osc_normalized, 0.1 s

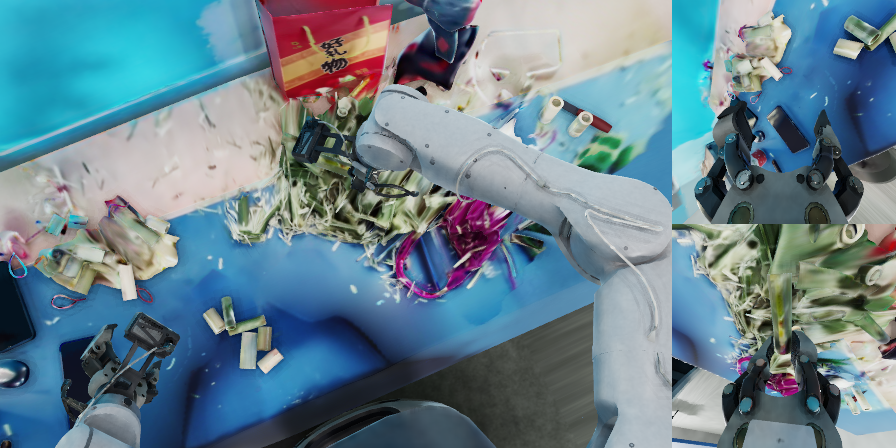R 527 -191 86, 12 13 -98, 71 -71 -1, 24. L 395 261 143, 62 -12 -78, -71 -50 -49, 85. Camera 226 -12 1148, 22 -10 -97, -40 -91 0

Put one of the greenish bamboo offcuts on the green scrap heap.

[0.000, -0.005, -0.026, -0.004, 0.000, -0.002, 1.00, -0.026, -0.048, -0.013, 0.075, 0.015, -0.080, -0.25]
